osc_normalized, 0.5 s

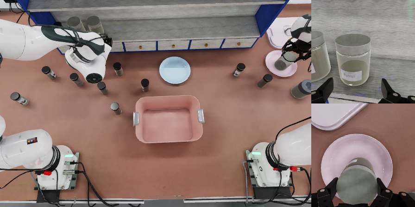R 535 -732 90, 0 0 -100, -59 -81 0, 72. L 637 334 165, 93 12 -35, 13 -99 2, 86. Camera -88 27 1045, 35 0 -94, -1 -100 -1

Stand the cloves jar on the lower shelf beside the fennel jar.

[-0.001, 0.021, 0.311, -0.006, 0.004, 0.229, 0.28, -0.240, -0.129, 0.028, 0.000, 0.011, -0.040, -0.94]
